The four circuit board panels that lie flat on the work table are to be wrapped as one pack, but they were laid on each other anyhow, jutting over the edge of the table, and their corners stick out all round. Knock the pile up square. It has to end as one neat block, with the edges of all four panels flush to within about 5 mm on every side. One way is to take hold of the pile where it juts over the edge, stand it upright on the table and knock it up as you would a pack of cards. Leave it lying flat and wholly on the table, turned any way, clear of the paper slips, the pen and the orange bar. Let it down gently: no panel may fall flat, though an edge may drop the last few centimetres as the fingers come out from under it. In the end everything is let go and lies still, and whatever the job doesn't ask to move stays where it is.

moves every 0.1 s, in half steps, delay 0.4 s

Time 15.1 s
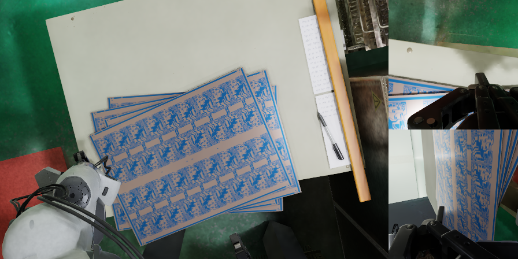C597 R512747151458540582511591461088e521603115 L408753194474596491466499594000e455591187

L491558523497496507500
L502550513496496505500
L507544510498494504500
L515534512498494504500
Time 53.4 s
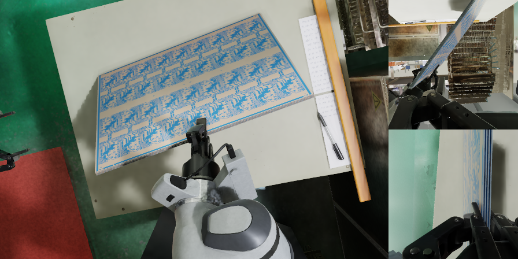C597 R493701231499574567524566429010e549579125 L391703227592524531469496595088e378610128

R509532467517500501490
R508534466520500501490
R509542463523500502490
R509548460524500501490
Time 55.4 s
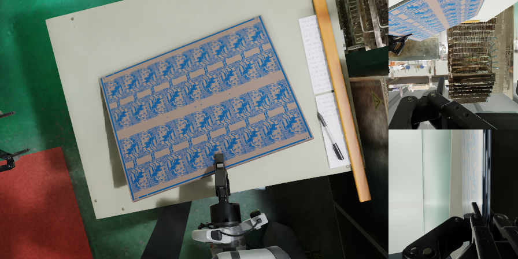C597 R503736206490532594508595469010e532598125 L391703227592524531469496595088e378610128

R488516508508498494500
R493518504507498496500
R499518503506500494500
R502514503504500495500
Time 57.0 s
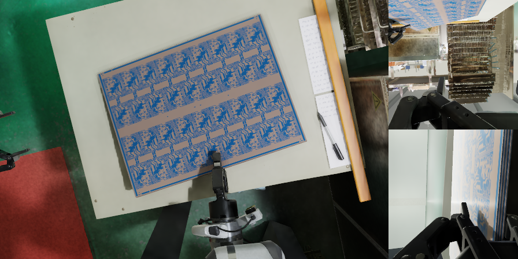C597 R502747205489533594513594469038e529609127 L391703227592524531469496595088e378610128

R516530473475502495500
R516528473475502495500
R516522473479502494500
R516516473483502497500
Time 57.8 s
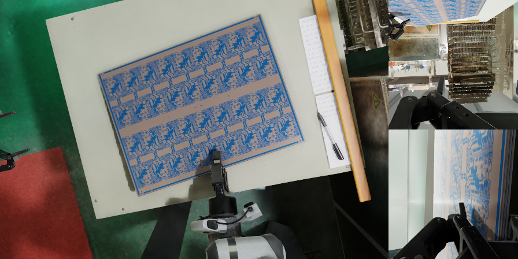C597 R502752205491543590517590459041e531609129 L391703227592524531469496595088e378610128

R513508477487502499500
R511502481492502498500
R509496484
R507492488
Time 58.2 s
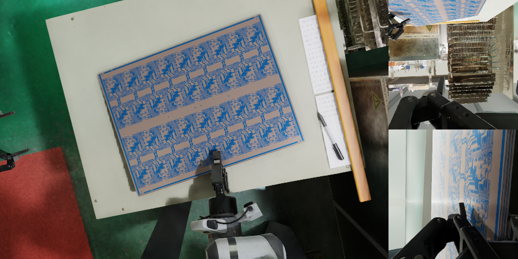C597 R502753204491545589517589457041e532609129 L391703227592524531469496595088e378610128

R504494492
R503496498
hold
hold
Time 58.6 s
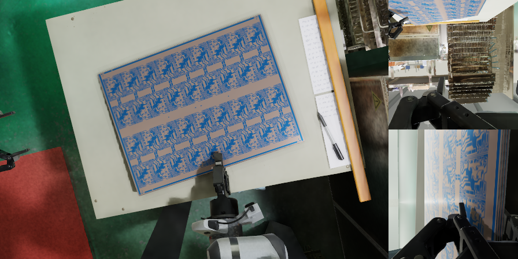C597 R504754202492549587517587453041e533607130 L391703227592524531469496595088e378610128

hold
hold
R500500500
R501500497
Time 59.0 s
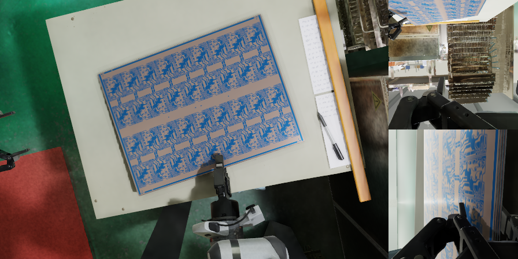C597 R504753201492549587517586453041e533606129 L391703227592524531469496595088e378610128

R503500493
R503500491
R504498488
R504498485
R503496483
R503494483
R502492482
R501490483505500504500
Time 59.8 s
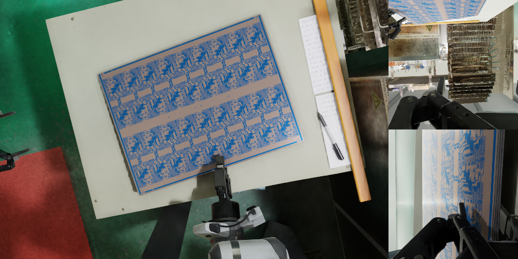C597 R505754199493550586518586452041e533606129 L391703227592524531469496595088e378610128

R502488482505500504500
R501488480506500506500
R502488474506500506500
R505500461
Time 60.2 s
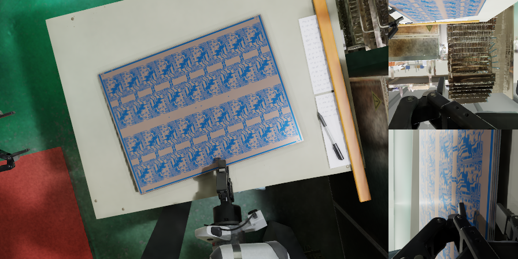C597 R506755197493550586519585451041e533606129 L391703227592524531469496595088e378610128

R510488450
R513470443
R511430455496500505500
R506394465496500505500
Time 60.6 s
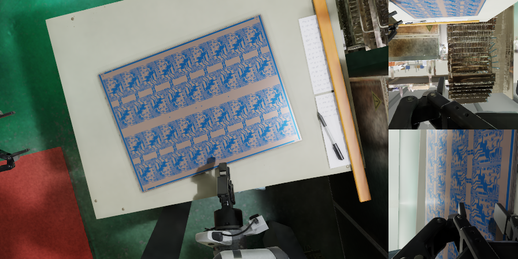C597 R507750195493547588519587455041e533601127 L391703227592524531469496595088e378610128

R503416476496500505500
R503452479495500503500
R502496477491500501500
R500526478490500499500
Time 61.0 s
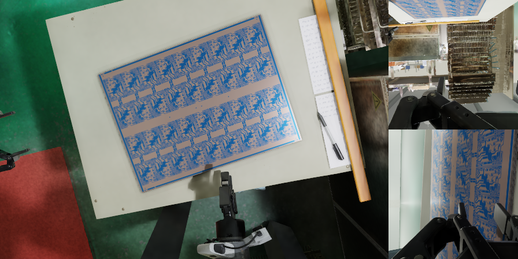C597 R508741191493546588518588456041e534594124 L391703227592524531469496595088e378610128

R498540482490500499500
R494542484491500501500
R495538489493500500500
R494532494
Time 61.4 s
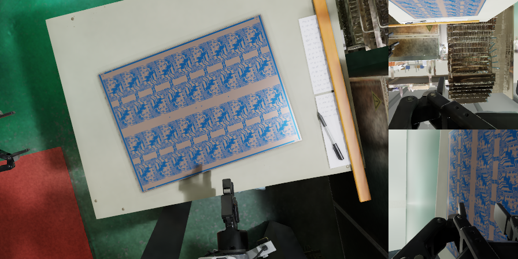C597 R509729190493545589517589457041e537585121 L391703227592524531469496595088e378610128

R494524502
R494514506
R494506506
R498500504
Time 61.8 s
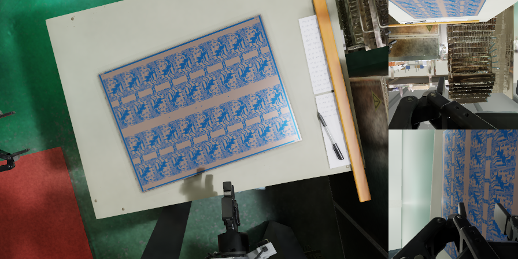C597 R509733188493548588518587454041e537586121 L391703227592524531469496595088e378610128

hold
R503496501
R504496499
R504496499
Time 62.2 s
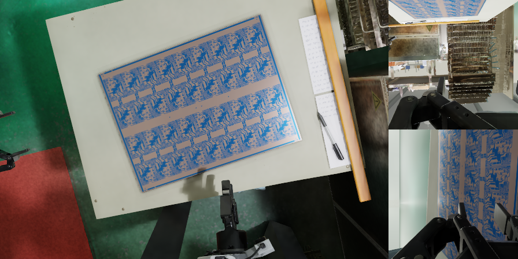C597 R508735189493548587517587454041e536587122 L391703227592524531469496595088e378610128

R504496499
R504496499
R504496499
R504496499
R503496498
R502496499
R502496499
R500496500
R500496500
R500496500
R500496500
R500496500
hold
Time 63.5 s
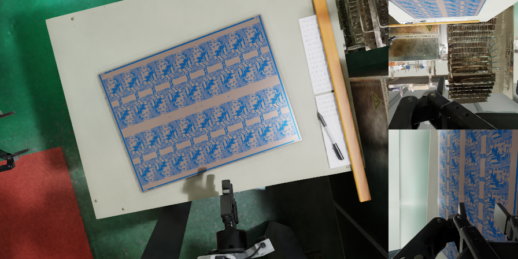C597 R508735189493548587517587453041e536587122 L391703227592524531469496595088e378610128

hold
hold
hold
hold
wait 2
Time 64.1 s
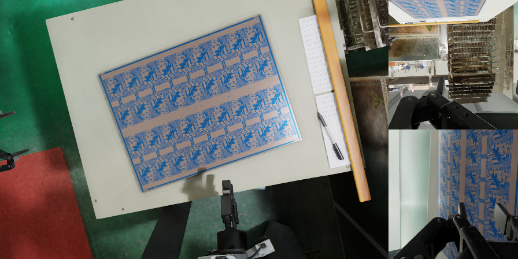C597 R508734189493548587517587454041e536587122 L391703227592524531469496595088e378610128

done
